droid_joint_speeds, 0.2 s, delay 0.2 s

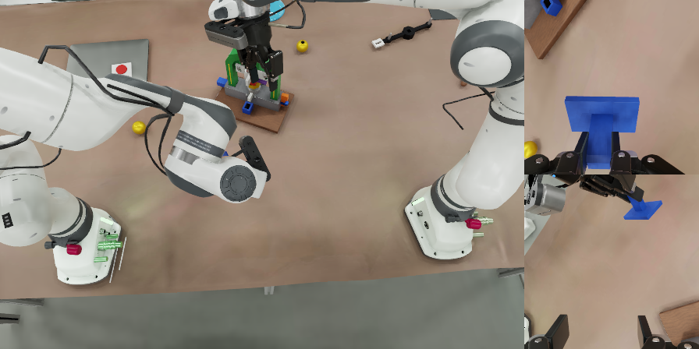R joints 44 19 14 -85 11 85 -74, 257 -19 340, -37 -12 -92, 69 62 -36, 66. L joints -70 0 -20 -141 37 122 -52, 110 114 163, 49 17 -85, -76 -38 -52, 23. Camera -315 14 1057, 41 -2 -91, -6 -100 -1

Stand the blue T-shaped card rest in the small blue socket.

[0.00, 0.01, 0.03, -0.06, 0.03, 0.04, 0.01, 0.25, -0.23, 0.33, -0.18, 0.09, 1.21, -0.77, -0.96, 1.00]
